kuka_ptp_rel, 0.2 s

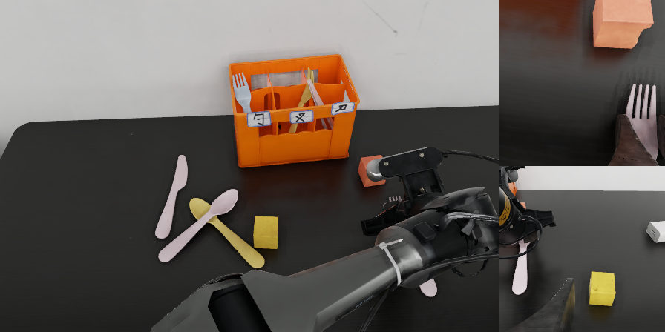R joints -5 -1 2 -3 24 1, 170 -317 126, 92 -11 -38, -10 -99 5, 100. L joints -61 154 -143 35 65 -84, 378 -177 14, 60 -5 -80, 10 -99 13, 24. Camera 18 38 558, 66 2 -75, -1 -100 -4

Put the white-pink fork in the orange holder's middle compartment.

L: PTP_REL {A1 -1.01, A2 -2.28, A3 4.61, A4 0.88, A5 -1.30, A6 -2.44}
L: GRIP(19.8)
